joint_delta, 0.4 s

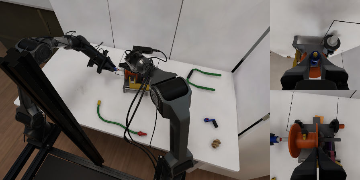R joints 41 112 -84 -25 42 48, 403 -38 151, 49 8 -87, 14 -99 -1, 3. L joints -7 120 -81 -54 55 -72, 415 108 105, 10 -70 -71, 99 16 -2, 20. Camera -159 -195 799, 55 16 -82, 29 -96 0

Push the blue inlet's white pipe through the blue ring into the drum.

R487488517501492490497 L500500500500500500480
